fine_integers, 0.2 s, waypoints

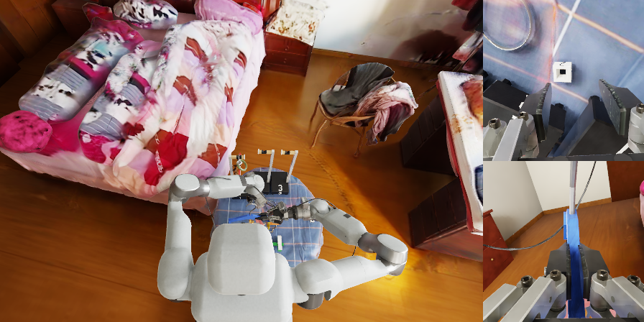R 316 -61 286, -12 99 -7, 96 10 -26, 10. L 500 -60 65, 18 -4 -98, -47 87 -12, 43. Camera -100 -13 1442, 53 2 -84, 2 -100 -1
31564,-6054,28601,-13009,-11282,-8907,1003,50010,-6022,6454,-7429,28766,-1242,4271

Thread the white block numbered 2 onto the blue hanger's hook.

31563,-6069,28600,-13009,-11284,-8912,0,50403,-6635,6352,-7241,28717,-1211,4356
